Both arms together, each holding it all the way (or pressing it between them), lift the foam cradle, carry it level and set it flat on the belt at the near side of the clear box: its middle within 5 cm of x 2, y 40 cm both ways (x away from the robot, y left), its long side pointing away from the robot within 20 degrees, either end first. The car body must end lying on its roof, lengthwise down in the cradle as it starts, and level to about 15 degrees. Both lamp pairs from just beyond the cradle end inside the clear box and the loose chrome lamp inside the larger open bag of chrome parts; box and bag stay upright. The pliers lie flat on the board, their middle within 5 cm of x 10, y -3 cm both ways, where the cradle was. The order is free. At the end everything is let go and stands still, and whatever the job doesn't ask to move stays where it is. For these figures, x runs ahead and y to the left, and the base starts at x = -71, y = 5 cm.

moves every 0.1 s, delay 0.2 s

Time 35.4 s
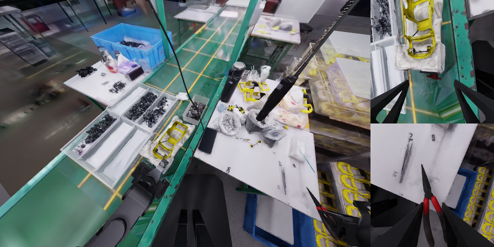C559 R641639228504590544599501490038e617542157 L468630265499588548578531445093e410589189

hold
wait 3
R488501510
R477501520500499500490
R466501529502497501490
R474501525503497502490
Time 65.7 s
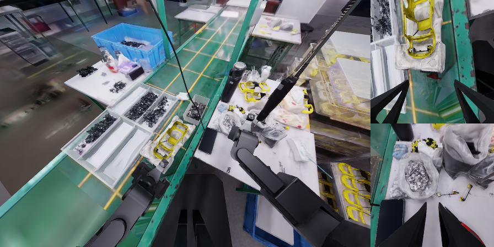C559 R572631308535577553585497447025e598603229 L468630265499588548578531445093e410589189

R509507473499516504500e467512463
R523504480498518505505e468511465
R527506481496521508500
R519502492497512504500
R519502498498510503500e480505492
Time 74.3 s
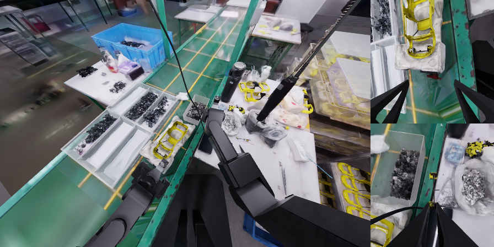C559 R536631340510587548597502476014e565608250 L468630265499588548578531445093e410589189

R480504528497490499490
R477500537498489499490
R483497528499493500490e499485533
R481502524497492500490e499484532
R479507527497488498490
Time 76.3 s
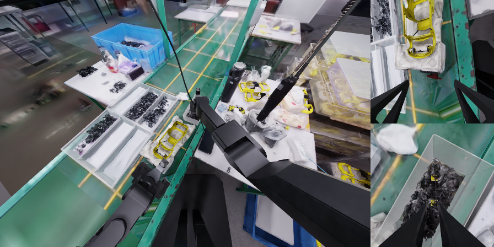C559 R521645363498591542600500504024e562596277 L468630265499588548578531445093e410589189

R500447493503500501500
R499462497504499501500
R497482501504499501500
R499498499
hold
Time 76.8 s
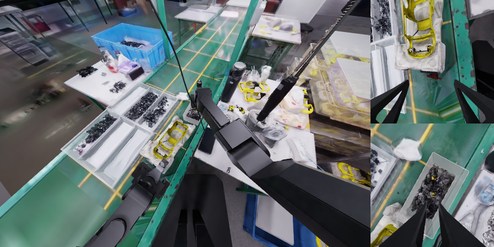C559 R521630362498590543600501504024e564595277 L468630265499588548578531445093e410589189

hold
hold
hold
hold
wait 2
R500501499
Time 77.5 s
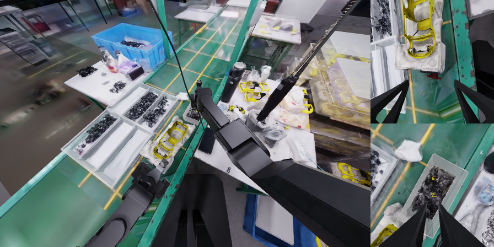C559 R521629362498590544600501504024e566596276 L468630265499588548578531445093e410589189

R501502498
R510502487499496499500
R519502475498492498500
R528503470498491498500
R518500480499494500500
R514496482499494500500
R514496477498491500500
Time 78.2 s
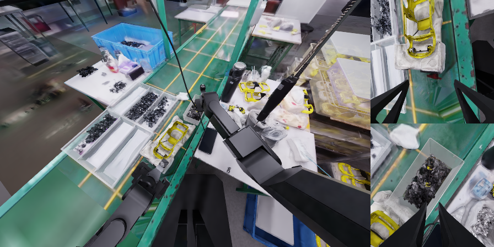C559 R530631352497591541599497513024e576598270 L468630265499588548578531445093e410589189

R523499471498490499500
R520502479499494499500e531496488
R515499480499494500505e530494490
R515496476499490499505
R523498471499490498500
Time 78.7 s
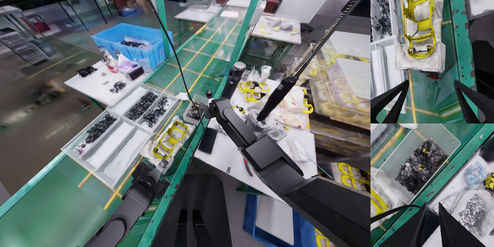C559 R537631341493593537596497527025e589598262 L468630265499588548578531445093e410589189

R517502478498494499500
R514501479498494500500
R514499476499491501500e531487488
R523501469498491499500e541482483
R521502478498494497500
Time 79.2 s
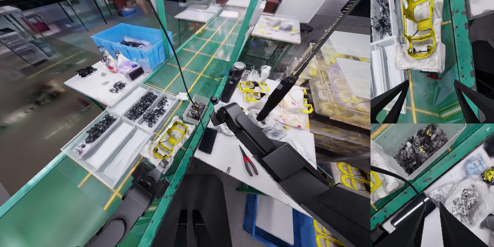C559 R544631329487593534591497542027e602595255 L468630265499588548578531446093e410589189

R512500479499493500500
R511501474499490502500
R523503466498490499500
R520502478498495498500e526481490
R514499481499494500505e524479493
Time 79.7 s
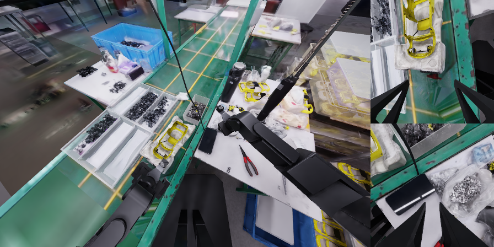C559 R554633316487595529583495555027e616588247 L468630265499588548578531445093e410589189

R517499478499490500505
R526498475498490499500
R520502480498494499500
R522500487498493500500
R527498491499490501500
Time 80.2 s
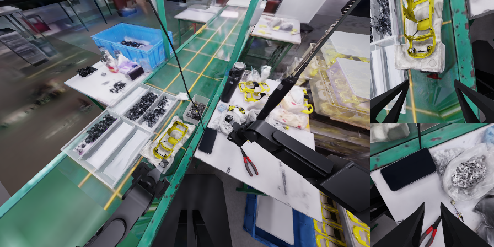C559 R564634304485596524575496566031e629576241 L468630265499588548578531445093e410589189

R543498492499491498500
R533500496498496497500
R532502504498497498500
R533501509499493501500
R549499514499493498500
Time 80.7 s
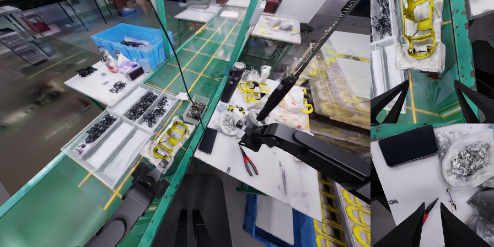C559 R572633299477596519562499579031e638564237 L468630265499588548578531445093e410589189

R542497518500499497500
R535495520501498498505
R531496517501494500505
R539495520501496499500
R539496518501498498500
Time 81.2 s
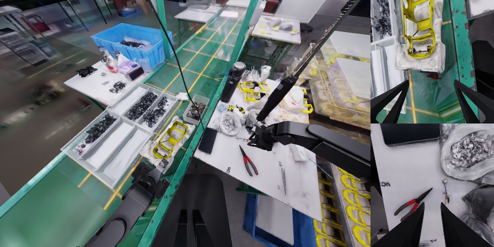C559 R587633301474596513548501588035e642556238 L468630265499588548578531445093e410589189

R526498514
R516504512500499498500
R510508511500497499500
R510509514501499500500
R505509512501499501500
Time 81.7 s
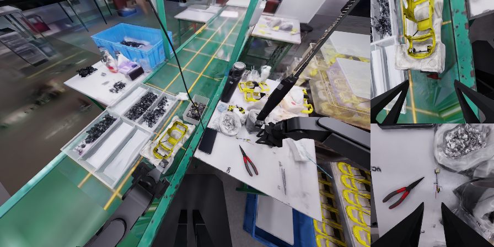C559 R597633303475596511541501591035e643552239 L468630265499588548578531445093e410589189

R505508512501499500500
R504506512501499500500
R503506511501499501500
R504506510501499501500
R504503510
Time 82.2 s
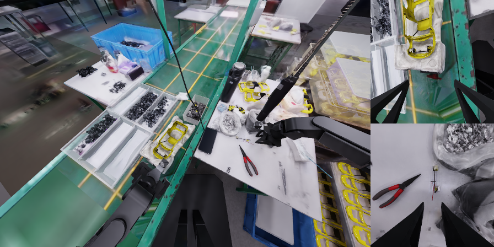C559 R598638304474596510536501593035e642554241 L468630265499588548578531445093e410589189

R502500510
R500499510
R500499509
R500499509
R501499506
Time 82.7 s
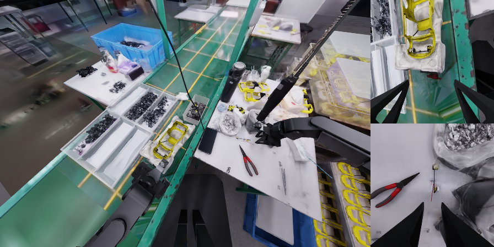C559 R599639305474596509536501593035e641555242 L468630265499588548578531445093e410589189

R501499503
R501499503
R500499502
R500499502
hold
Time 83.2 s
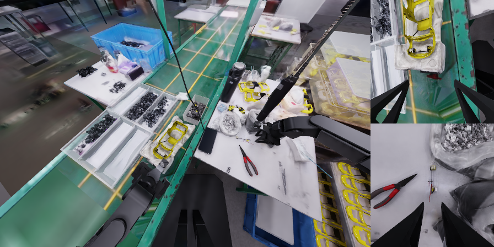C559 R599639306474596510536501593035e640556243 L468630265499588548578531445093e410589189

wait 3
R494508503
R489518505500502500500
R487523504
R488524499498501500500
R494520498
R496517498
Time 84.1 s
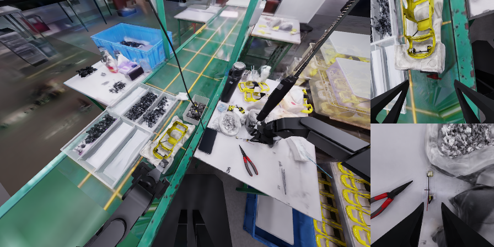C559 R595645309474596512539500592035e638561245 L468630265499588548578531445093e410589189

R498513497
R499510497
R501506497499501499465
R501504497499501499465
R500503496499500500478
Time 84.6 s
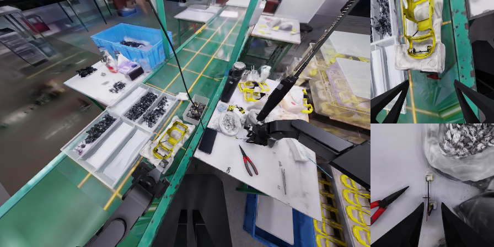C559 R593650310474596512540500592022e636564247 L468630265499588548578531445093e410589189

R499503496499499500490
R499503495499499500490
R499503496499500500490
R500496496
R500488495
R507473494
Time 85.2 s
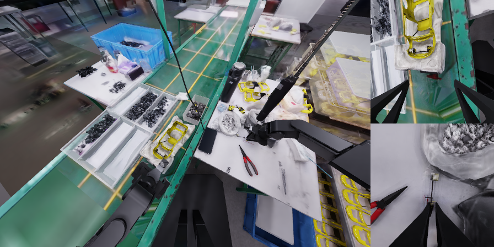C559 R594650310475596511541500591011e636563246 L468630265499588548578531445093e410589189

R514462492
R515472495
R505487498
R495496499
R494496499
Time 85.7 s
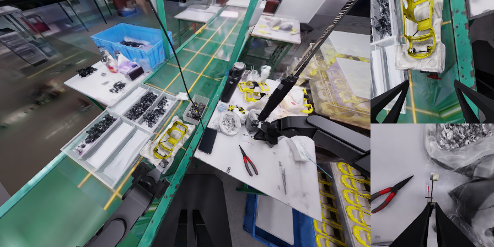C559 R599640308476597510541500591011e640557244 L468630265499588548578531445093e410589189

R494496499
R494496499
R496497500
R499497501
R500497501
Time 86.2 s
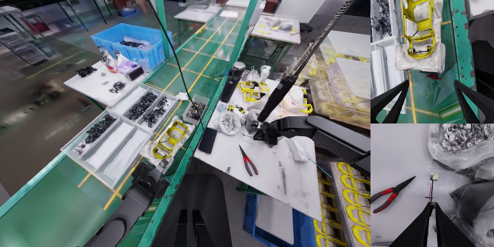C559 R597640307475596510540501592011e640557244 L468630265499588548578531445093e410589189

R500498501
hold
hold
hold
hold
